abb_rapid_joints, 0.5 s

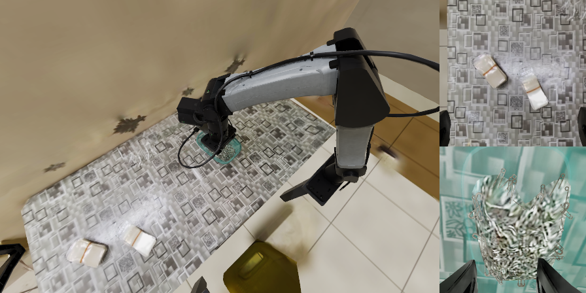R joints 36 123 93 -63 1 26, 321 -78 42, -2 -3 -100, 17 -99 3, 45. L joints 14 78 98 -84 6 12, 275 357 309, 44 0 -90, 0 -100 0, 98. Camera 129 85 545, 35 -29 -89, -64 -77 0
T_ROB_R: MoveAbsJ [36.3,122.6,93.4,-63.0,0.8,26.5], vmax, fine, tool0;
T_ROB_R: g_MoveTo 45.2;
T_ROB_L: MoveAbsJ [13.6,77.6,97.7,-84.4,6.1,12.0], vmax, fine, tool0;
T_ROB_L: g_MoveTo 98.2;

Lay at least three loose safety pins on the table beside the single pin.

T_ROB_R: MoveAbsJ [36.4,123.6,91.2,-58.7,1.0,27.5], vmax, fine, tool0;
T_ROB_R: g_MoveTo 44.1;
